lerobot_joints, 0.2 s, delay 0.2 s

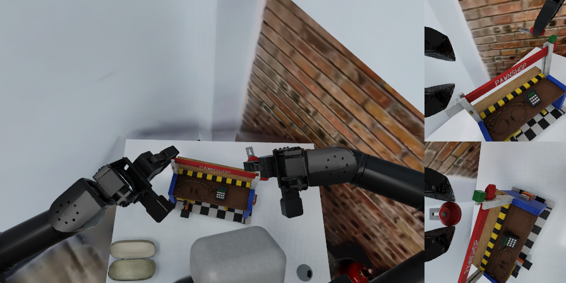R joints 50 -127 -62 -124 17 -29 53, 417 -97 332, 36 25 -90, -27 95 16, 39. L joints -80 87 -66 -148 -4 16 -56, 413 153 383, 55 -41 -73, -43 60 -67, 35. Camera 75 47 1248, 41 -1 -91, 1 -100 2
{"right_j1.pos": 49.5, "right_j2.pos": -126.9, "right_j3.pos": -61.8, "right_j4.pos": -124.2, "right_j5.pos": 16.9, "right_j6.pos": -28.6, "right_j7.pos": 53.0, "right_grip.pos": 43, "left_j1.pos": -80.2, "left_j2.pos": 86.6, "left_j3.pos": -66.1, "left_j4.pos": -148.3, "left_j5.pos": -3.9, "left_j6.pos": 16.4, "left_j7.pos": -56.4, "left_grip.pos": 38}

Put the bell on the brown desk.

{"right_j1.pos": 47.5, "right_j2.pos": -127.8, "right_j3.pos": -65.1, "right_j4.pos": -126.6, "right_j5.pos": 18.5, "right_j6.pos": -34.7, "right_j7.pos": 48.9, "right_grip.pos": 0, "left_j1.pos": -84.7, "left_j2.pos": 74.6, "left_j3.pos": -63.2, "left_j4.pos": -142.3, "left_j5.pos": 4.2, "left_j6.pos": 23.7, "left_j7.pos": -68.1, "left_grip.pos": 39}
